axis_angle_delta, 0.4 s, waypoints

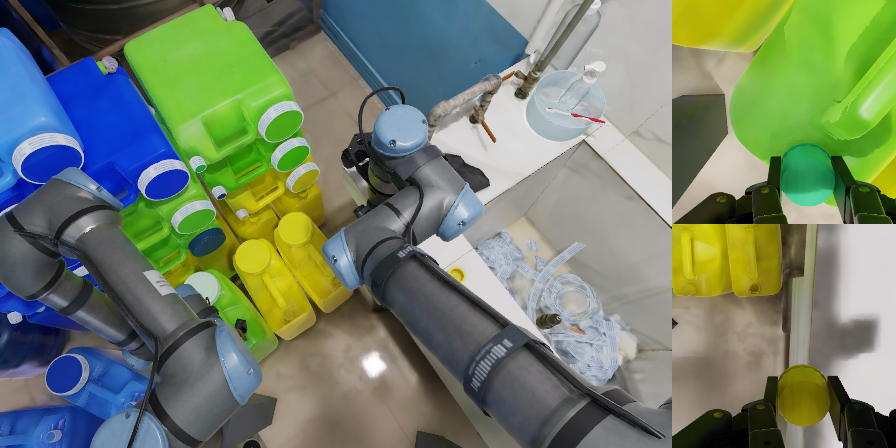R 487 14 65, 0 0 -100, 74 -68 0, 33. L 194 356 -462, 0 0 -100, 100 -1 0, 33. Camera 154 27 877, 34 9 -94, 20 -98 -2

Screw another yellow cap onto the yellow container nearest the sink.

right position: -6.2 5.9 -8.3; rotation: 0.02 -0.01 1.00 13.4; gripper: 0.0
left position: 0.1 0.2 0.0; rotation: 0.00 -0.01 -1.00 34.7; gripper: 0.5
